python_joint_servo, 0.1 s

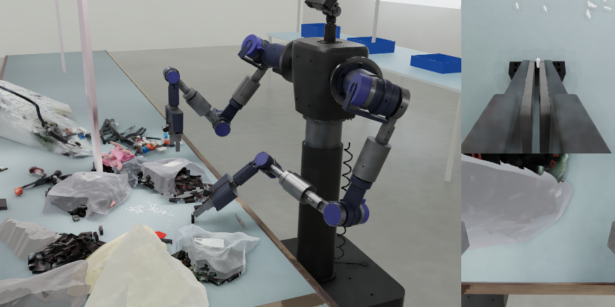R joints 119 -70 -68 -105 12 138 -5, 421 -467 123, 1 0 -100, 1 -100 0, 90. L joints 71 94 -32 -88 29 75 -62, 471 39 33, 74 -19 -64, -26 -96 -1, 3. Camera 941 1674 883, -32 -88 -34, -94 34 0
right.servo_j([2.073, -1.220, -1.185, -1.834, 0.211, 2.414, -0.082])
right.gripper.move(0.090)
left.servo_j([1.241, 1.644, -0.564, -1.542, 0.507, 1.313, -1.086])
left.gripper.move(0.003)

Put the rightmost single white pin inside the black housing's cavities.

left.servo_j([1.240, 1.642, -0.561, -1.535, 0.513, 1.310, -1.089])
left.gripper.move(0.001)
